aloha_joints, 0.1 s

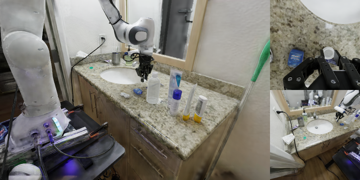R joints -5 14 -4 -129 3 145 80, 538 -88 52, 2 2 -100, 100 -6 2, 29. Camera -94 -581 380, 66 60 -45, 68 -73 2
[-0.090, 0.238, -0.076, -2.259, 0.055, 2.525, 1.401, 0.33]

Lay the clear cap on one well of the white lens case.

[-0.126, 0.108, -0.078, -2.406, 0.088, 2.514, 1.307, 0.00]
